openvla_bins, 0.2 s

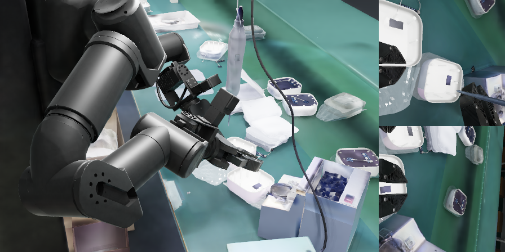R 157 88 1120, 71 26 66, 52 44 -73, 18. L 92 78 1254, 55 84 -4, -65 39 -65, 5. Camera 754, 0 -86 -51

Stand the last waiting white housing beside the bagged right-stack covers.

128 128 128 128 128 128 44 128 128 128 128 128 128 44
